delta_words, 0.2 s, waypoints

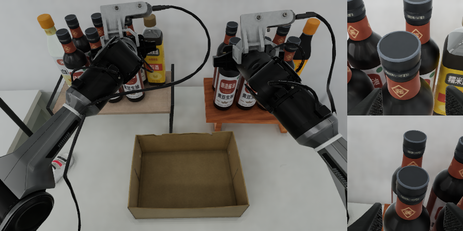R 146 333 447, 1 40 92, 100 -6 2, 50. L -135 338 488, -17 47 87, 98 2 18, 51. Camera 708, -3 79 61, 100 4 0

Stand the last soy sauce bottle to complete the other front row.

R right 0 tipaway 0 open 1 L left 6 up 52 near 22 tipaway 8 cw 1 tipleft 3 open 1
